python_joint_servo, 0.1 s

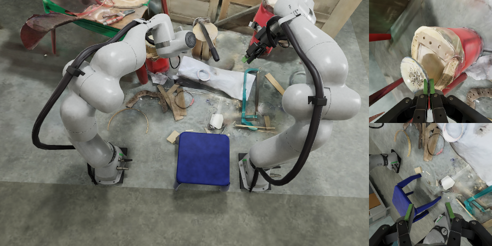R joints 16 1 -19 -109 33 81 -39, 450 -296 378, -39 56 -73, 42 -60 -68, 60. L joints -44 16 7 -107 49 117 -18, 598 168 281, 47 52 -71, -48 -52 -71, 6. Camera -232 3 1274, 35 0 -94, 4 -100 2
right.servo_j([0.275, 0.011, -0.332, -1.899, 0.576, 1.417, -0.688])
right.gripper.move(0.060)
left.servo_j([-0.763, 0.278, 0.131, -1.868, 0.863, 2.043, -0.311])
left.gripper.move(0.006)

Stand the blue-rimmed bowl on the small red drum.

left.servo_j([-0.756, 0.322, 0.138, -1.817, 0.847, 2.028, -0.326])
left.gripper.move(0.000)
